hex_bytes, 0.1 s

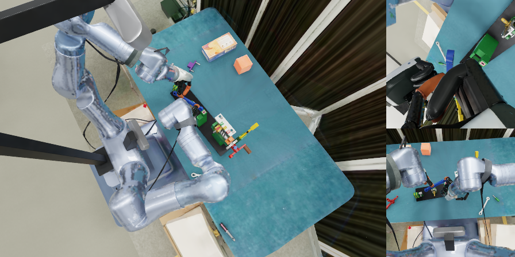R 20 775 283, 81 26 53, -12 95 -29, 11, tips -33 97 108, -57 108 137, -43 77 79, -57 76 66, -73 78 56. L -43 766 329, 19 75 -63, 42 52 74, 15, tips 12 97 115, 35 117 140, 30 83 80, 44 81 69, 59 84 56. Camera 1051, 0 97 24, 100 0 0

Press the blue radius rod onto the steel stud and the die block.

800800800800800800FFF800800800800800800800800800800800800800800800802801815800800800CA4800800800800800800800800800800800800800800800
